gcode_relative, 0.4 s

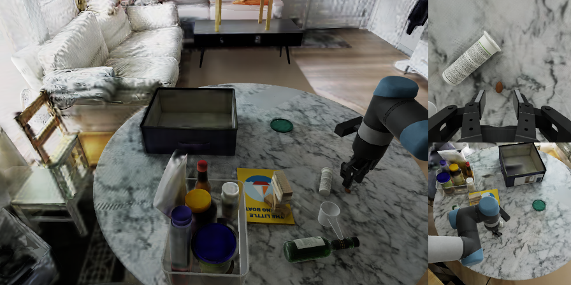R 525 -209 50, 0 0 -100, -21 -98 0, 38. Camera 359 434 613, 60 -49 -63, -63 -78 0

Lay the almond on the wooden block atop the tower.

G91 G1 X1.2 Y0.4 Z-19.6 A0.0 B0.0 C-3.8 S25.2
